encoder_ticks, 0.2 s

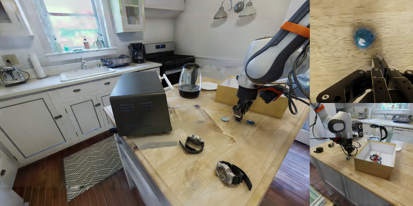R joints -5 12 -12 -144 5 156 -14, 444 -145 14, 1 0 -100, 12 99 0, 7. Camera 302 467 382, 71 -53 -47, -63 -78 -6
1990,2188,1907,411,2105,3819,1890,7

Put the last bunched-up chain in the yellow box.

1996,2189,1902,413,2095,3816,1901,0
